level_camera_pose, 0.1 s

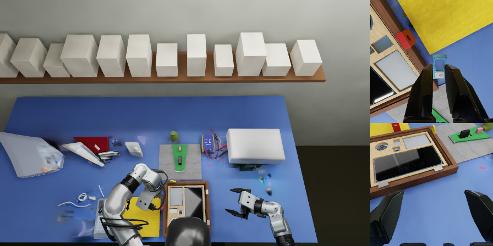R 177 1001 170, -81 50 29, 34 1 94, 75. L -131 1014 198, -6 99 -9, -87 -1 50, 13. Camera 1095, -1 89 46, 100 1 0
R544750293419550529534501594075 L467753300494599491413499550013

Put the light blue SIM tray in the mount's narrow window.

L472752296493600494432500573000
